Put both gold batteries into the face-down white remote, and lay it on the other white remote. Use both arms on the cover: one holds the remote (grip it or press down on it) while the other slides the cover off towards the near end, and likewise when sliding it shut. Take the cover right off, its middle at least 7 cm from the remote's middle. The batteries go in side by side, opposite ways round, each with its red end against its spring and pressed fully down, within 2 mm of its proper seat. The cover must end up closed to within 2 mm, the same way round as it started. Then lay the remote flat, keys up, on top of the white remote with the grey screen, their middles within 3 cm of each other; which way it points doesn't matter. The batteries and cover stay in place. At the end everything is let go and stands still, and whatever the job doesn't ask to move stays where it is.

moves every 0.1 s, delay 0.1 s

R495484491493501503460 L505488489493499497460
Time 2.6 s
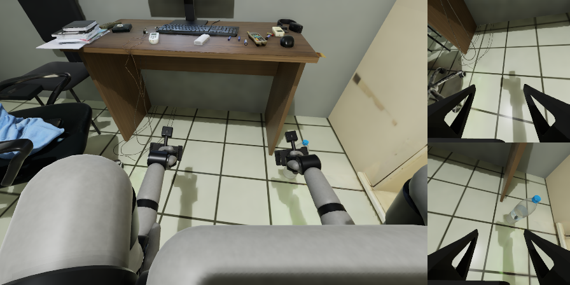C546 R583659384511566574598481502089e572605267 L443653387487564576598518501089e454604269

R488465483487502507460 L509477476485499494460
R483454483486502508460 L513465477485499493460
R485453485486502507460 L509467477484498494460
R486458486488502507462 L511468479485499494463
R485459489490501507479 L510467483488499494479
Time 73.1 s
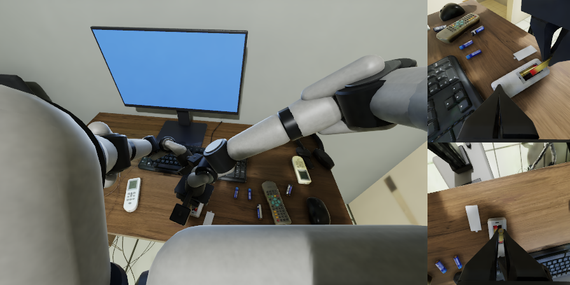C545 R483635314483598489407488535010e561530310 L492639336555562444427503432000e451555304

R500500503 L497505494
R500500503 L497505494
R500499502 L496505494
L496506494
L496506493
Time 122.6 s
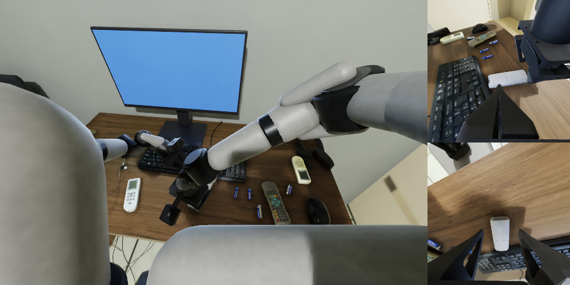C545 R484635320503600505412500548067e553532310 L478625342575550457448504415000e437549297

R505498509505498497500 L482469505498483492500
R506499513506497497500 L478465500498481491500
R507500514507498497500 L473465496498480492500
R503500507504498498500 L484476498499487495500
R501500504504498498500 L488478496500489496500
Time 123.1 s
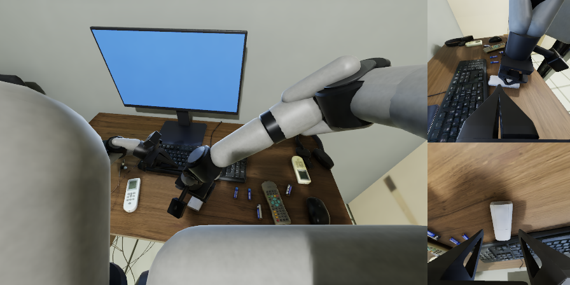C545 R488635327508599513412500548067e553530310 L470614339589538474471503404000e426542287

R500499506504498498500 L491474494500488494500
R502499507504498498500 L488474492500488494500
R500500503503498499500 L489481500501491497500
R499500500502498499500 L493483501502493497500
R498500499 L498481501502493496500
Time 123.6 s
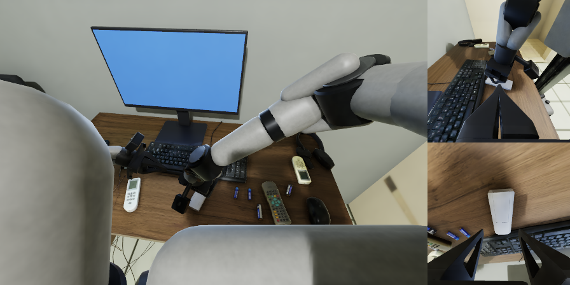C545 R491635331511598519412500548067e552529310 L465608333594532488487500401000e420534278

R498500500502498499500 L498482500501493496500
R498500499502498499500 L493484502502494497500
R497500498 L495485503502495497500
R497500498 L498485503502495497500
R497500498501498500500 L497486502502495498500
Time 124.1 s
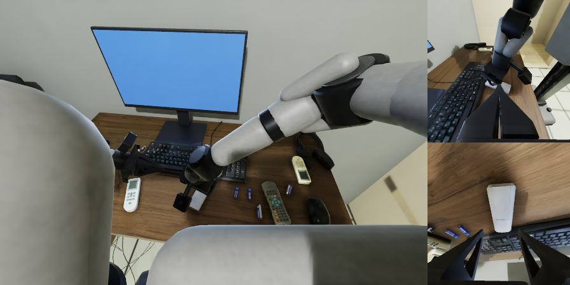C545 R492635334512597521413500549067e552529310 L463605330596528494495498400000e418531274

R497500498 L496486503502495498500
R497501498501497499500 L497486505503496498500
R497500497 L499488506503497498500
R496500495 L501489508503498498500e497498495
R495500494 L501490508503498498500
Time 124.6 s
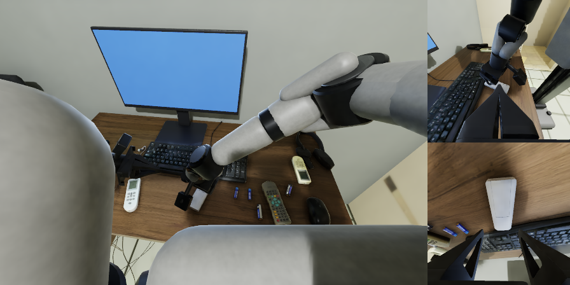C545 R492635335513596523412500548067e552529310 L462603329596526498498498400000e417529272

R495500493 L500494505
R495500493 L500496503
R496500495 L500494505
R498500497 L500494505
L500495504
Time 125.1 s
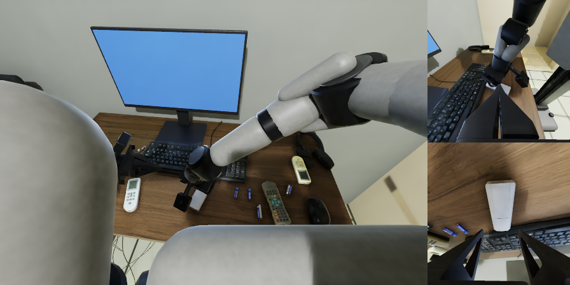C545 R491635334513596523412500547067e551528310 L462602329597526499499499400000e416529271

L500496503
L500497502
L500498501
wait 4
R499507499500498501500
R498513498500497501500
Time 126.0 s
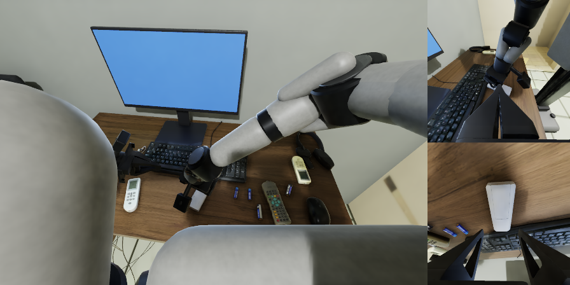C545 R491635334513596524411500546067e551529310 L462601330597525500500500400000e416529271

R497515498499497501500
R496512500
R497508501500499501500
R498508501
R499508501
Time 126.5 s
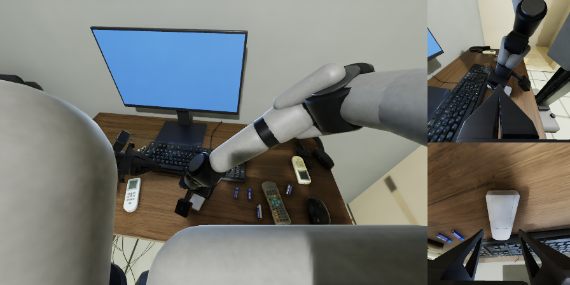C545 R490641333511597523409500542068e549532310 L462601330597525500500500400000e416529271

R500508502
R499508502
R499507502
R499504501
R499502501
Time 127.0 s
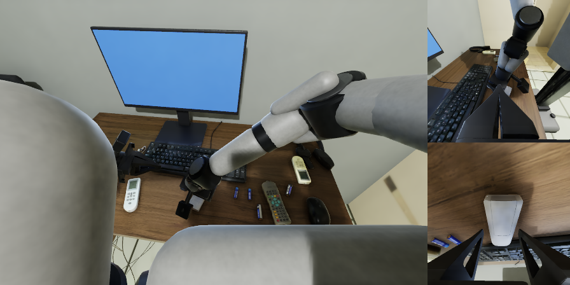C545 R490644333511597523409501542068e549535310 L462601330597525500500500400000e416529271

R500501502
R500501502
R500501502
R500501502
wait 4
R500500500500500500467 L500500500500500500540
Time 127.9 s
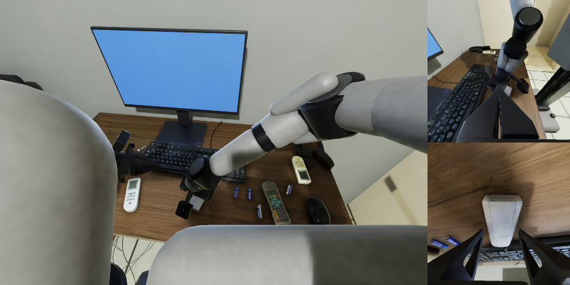C545 R490644333511597523409500542068e549535310 L462601330597525500500500400000e416529271

R500500500500500500467 L500500500500500500540
R500500500500500500481 L500500500500500500540
R500500500500500500491 L500500500500500500540
R500494501500500500491 L500500500500500500531
R500489501500501500491 L500500500500500500516
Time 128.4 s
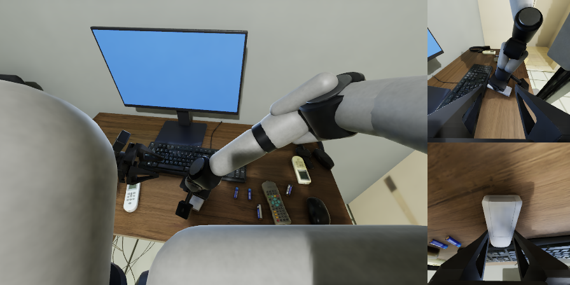C545 R490644333511597523409500542045e550535310 L462601330597525500500500400071e416529271

R499486500497503504490
R498483499495505508490
R499486500493508511490
R500489499491510513490
R499490499490511515490
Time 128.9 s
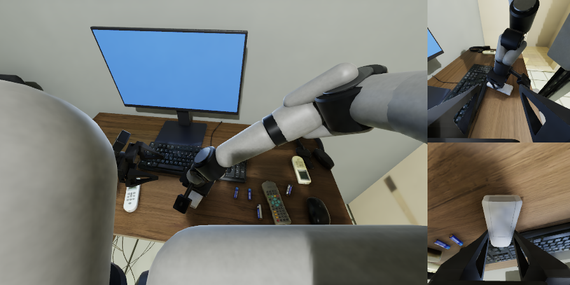C545 R489638333498599515414491550045e557533310 L462601330597525500500500400073e416529271

R500490498490511515490
R500490498490510514490
R498489499490510514490 L500500500
R497489499490510515490 L501500500
R498489498489510515490
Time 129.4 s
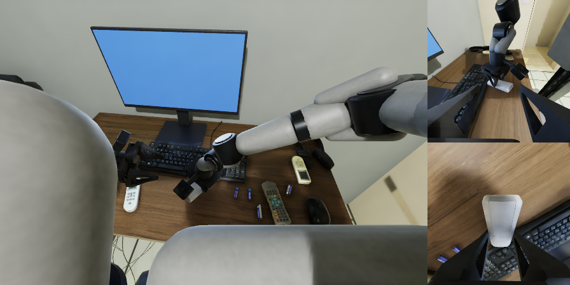C545 R487633333474597501427479565045e570536308 L462601330597525500500500400073e416529271

R499489498489511515490
R498489499490511515490
R497489499490510514490
R497488499490510514490
R496487499491510515490
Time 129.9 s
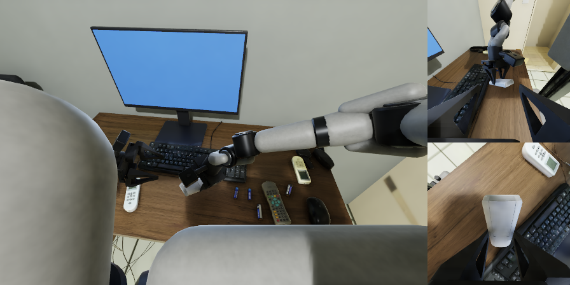C545 R486629332450586492445476580045e581541305 L462601330597525500500500400073e416529271

R497487499491510515490
R498488499490510515490
R497487500490510515490
R496488500490510515490
R496487499490510515490e515519488
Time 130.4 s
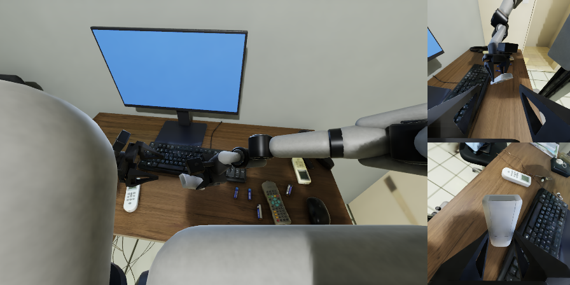C545 R484625331428569489466478591045e589548300 L462601330597525500500500400073e416529271

R496487499490510515490 L501500500
R496488499490510515490 L501501500
R496489499490510515490 L507502500
R495487500491510515490 L512504500
R495487500491510515490 L520505498
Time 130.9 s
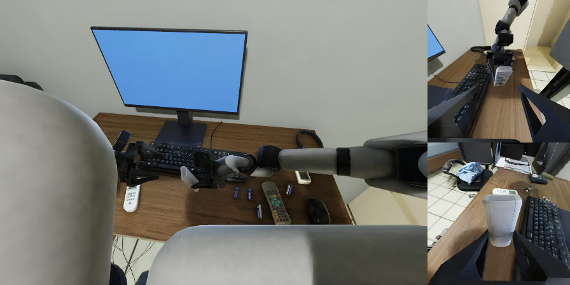C545 R482620330412547494487488598045e594557295 L464601330597525501501500400073e416529271

R495487500490510515490 L526507499
R496489501492508513490 L527507499
R497491501494506510490 L523506500
R499492502496505507490 L518505500
R500493504498503504490 L511503499
